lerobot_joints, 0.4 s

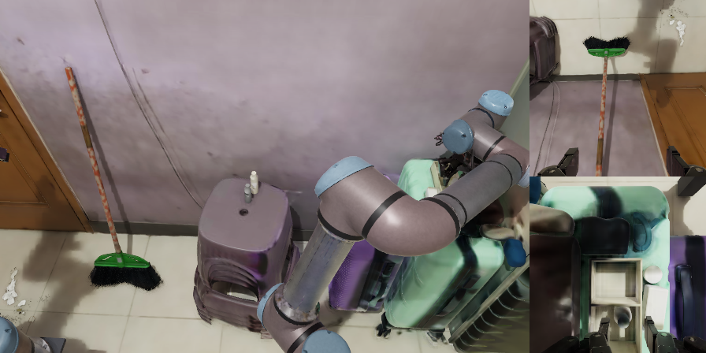R joints 41 -68 76 -98 -90 -48, 524 -801 749, 0 0 -100, 1 100 0, 39. L joints 71 -127 111 -103 -81 -14, 375 454 953, 52 -2 -85, 2 100 0, 88. Camera -296 -270 1717, 64 3 -77, 5 -100 0
{"right_j1.pos": 40.8, "right_j2.pos": -67.8, "right_j3.pos": 76.5, "right_j4.pos": -98.0, "right_j5.pos": -90.1, "right_j6.pos": -48.1, "right_grip.pos": 44, "left_j1.pos": 71.1, "left_j2.pos": -127.4, "left_j3.pos": 110.9, "left_j4.pos": -103.4, "left_j5.pos": -81.3, "left_j6.pos": -14.5, "left_grip.pos": 100}

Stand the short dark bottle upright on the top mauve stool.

{"right_j1.pos": 40.6, "right_j2.pos": -67.4, "right_j3.pos": 76.2, "right_j4.pos": -98.1, "right_j5.pos": -90.2, "right_j6.pos": -48.3, "right_grip.pos": 44, "left_j1.pos": 71.1, "left_j2.pos": -127.4, "left_j3.pos": 110.9, "left_j4.pos": -103.4, "left_j5.pos": -81.3, "left_j6.pos": -14.5, "left_grip.pos": 100}
